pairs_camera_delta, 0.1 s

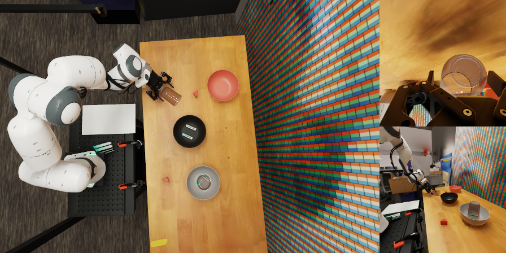R -116 -172 1243, 58 50 64, 59 -80 9, 88. Camera 1246, 1 -11 -99

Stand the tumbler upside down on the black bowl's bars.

position x=-1 y=-1 z=-1 rotation rx=+0.4 ry=-0.3 rz=+0.0 grip=-1
